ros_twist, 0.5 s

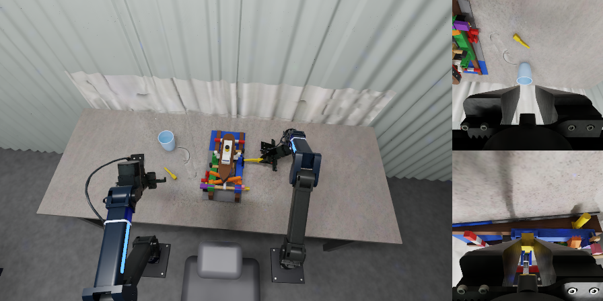R 453 -178 90, -5 70 -71, -99 3 10, 15. L 252 289 310, 57 7 -82, -12 99 1, 23. Camera -82 -27 1173, 47 2 -88, 4 -100 0

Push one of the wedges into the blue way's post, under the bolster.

right_twist: {linear: {x: 0.001, y: 0.001, z: 0.000}, angular: {x: 0.00, y: 0.00, z: 0.00}}
right_gripper: {position: 0.000}
left_twist: {linear: {x: 0.000, y: 0.000, z: 0.000}, angular: {x: 0.00, y: 0.00, z: 0.00}}
left_gripper: {position: 0.024}
